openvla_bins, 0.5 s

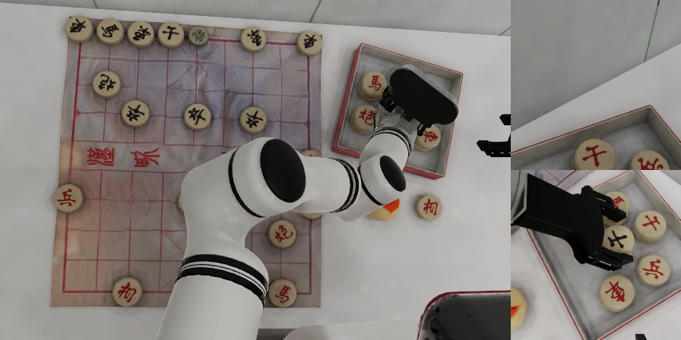R 399 -61 831, -37 -9 93, 69 -69 21, 57. L 265 -115 879, 35 -39 85, 77 64 -2, 57. Camera 870, 11 -17 -98

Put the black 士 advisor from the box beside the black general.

128 128 128 128 128 128 236 129 128 128 128 128 128 230
